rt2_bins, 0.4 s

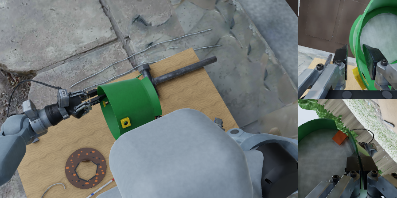R 320 -100 324, 68 73 -1, -46 42 -78, 3. L 440 2 387, -4 -99 11, -96 7 29, 22. Camera -29 67 1481, 33 -16 -93, -43 -90 0

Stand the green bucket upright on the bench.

0 128 128 128 128 128 128 255 128 122 129 127 128 128 255
